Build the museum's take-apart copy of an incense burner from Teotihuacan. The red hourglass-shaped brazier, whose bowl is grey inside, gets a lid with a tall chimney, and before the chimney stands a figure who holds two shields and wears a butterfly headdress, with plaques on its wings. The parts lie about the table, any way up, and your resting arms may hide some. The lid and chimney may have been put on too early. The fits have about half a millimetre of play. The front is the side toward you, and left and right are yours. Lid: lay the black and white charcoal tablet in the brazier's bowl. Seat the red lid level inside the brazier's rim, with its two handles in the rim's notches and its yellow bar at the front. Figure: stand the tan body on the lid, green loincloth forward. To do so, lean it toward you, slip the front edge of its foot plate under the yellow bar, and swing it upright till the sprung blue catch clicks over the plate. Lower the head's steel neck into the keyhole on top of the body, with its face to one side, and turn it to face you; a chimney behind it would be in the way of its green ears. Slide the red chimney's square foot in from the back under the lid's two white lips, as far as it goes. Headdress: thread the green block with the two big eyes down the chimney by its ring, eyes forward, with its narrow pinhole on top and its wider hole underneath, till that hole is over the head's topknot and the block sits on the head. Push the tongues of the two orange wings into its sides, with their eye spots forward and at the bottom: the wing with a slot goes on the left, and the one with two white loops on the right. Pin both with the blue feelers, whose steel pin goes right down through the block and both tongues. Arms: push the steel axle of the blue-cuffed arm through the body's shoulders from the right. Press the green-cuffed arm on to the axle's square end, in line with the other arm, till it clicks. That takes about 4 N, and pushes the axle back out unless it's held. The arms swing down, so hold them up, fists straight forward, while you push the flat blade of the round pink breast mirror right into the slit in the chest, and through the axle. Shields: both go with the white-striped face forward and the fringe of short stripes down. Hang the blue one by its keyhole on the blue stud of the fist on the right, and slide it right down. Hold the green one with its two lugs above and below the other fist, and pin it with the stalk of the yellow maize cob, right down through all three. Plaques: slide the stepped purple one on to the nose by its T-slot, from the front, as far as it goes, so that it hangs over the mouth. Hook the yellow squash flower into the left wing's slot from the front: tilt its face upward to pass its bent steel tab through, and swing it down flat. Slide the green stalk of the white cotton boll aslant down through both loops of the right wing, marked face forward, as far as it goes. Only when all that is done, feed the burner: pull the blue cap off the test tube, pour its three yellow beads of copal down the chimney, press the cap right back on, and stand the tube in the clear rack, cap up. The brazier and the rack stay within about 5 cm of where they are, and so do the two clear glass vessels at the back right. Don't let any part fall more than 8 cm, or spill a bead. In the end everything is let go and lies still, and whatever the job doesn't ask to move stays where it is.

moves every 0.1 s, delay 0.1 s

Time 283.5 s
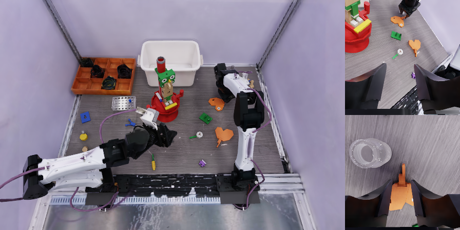C560 R580729406556580521532502405038 L498679336563526573576458450056

R507515502498498498500
R507514503499498498500
R505513502499498498500
R504510502
R502508501
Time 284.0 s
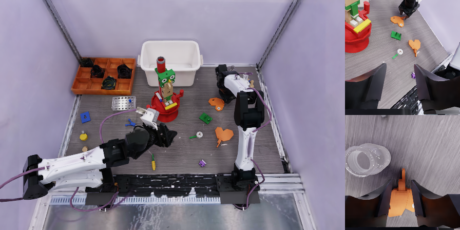C560 R582732407556580521532502405038 L498679336563526573576458449056

R502507501
R502507500
R502507500
R502507500
R501505500
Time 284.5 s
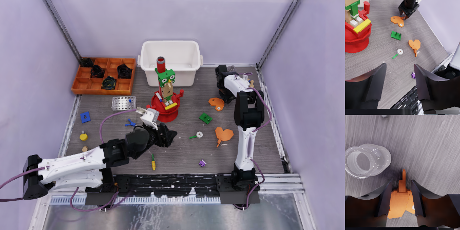C560 R582733407557580521533501406038 L498679336563526573576458449056

R501502500
hold
hold
hold
hold
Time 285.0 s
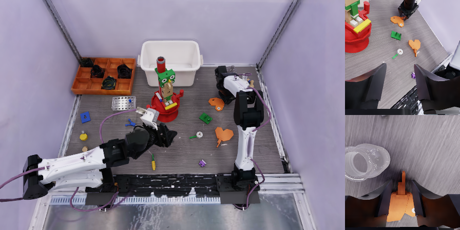C560 R583734407557579521534500406038 L498679336563526573576458449056

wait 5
R500498500500500500462
R500498500500500500462
R500498500500500500475
R500499500500500500488
R500498500500500500488
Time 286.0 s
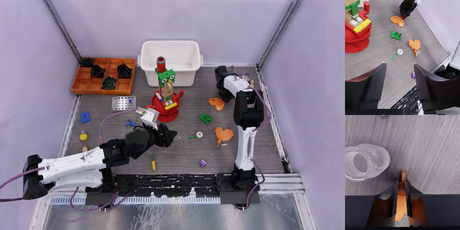C560 R583734407557579521534500406014 L498679336563526573576458449056

R500498500500500500487
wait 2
R500491500
R500484500
R500473501
R499461503
R499457505503500500490
R499457505504500501490
